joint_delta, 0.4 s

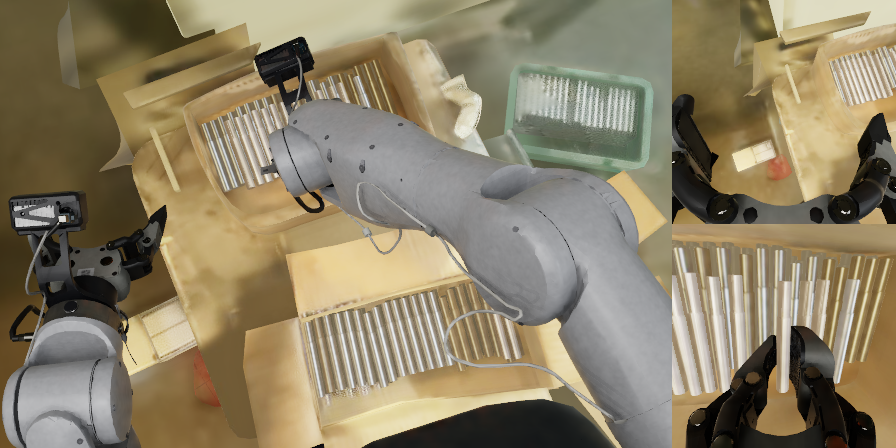R joints 7 -104 -67 -50 74 32 21, 549 -48 57, 39 -11 -92, 11 -98 17, 10. L joints 89 -85 -93 -127 77 -7 -63, 457 233 245, 81 -15 -56, -16 -99 2, 121. Camera 227 28 1170, 16 -4 -99, -26 -97 0

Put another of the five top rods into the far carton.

R500500500502498500503515
